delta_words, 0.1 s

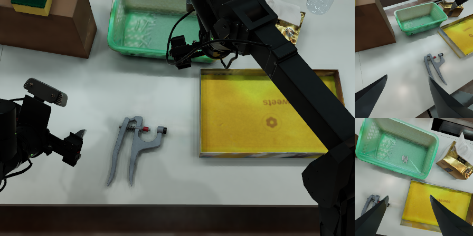R 73 696 439, -8 93 37, 97 -1 24, 85. L -206 712 289, 33 70 64, 88 1 -47, 85. Camera 850, 2 92 39, 100 -2 0

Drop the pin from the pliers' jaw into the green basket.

done
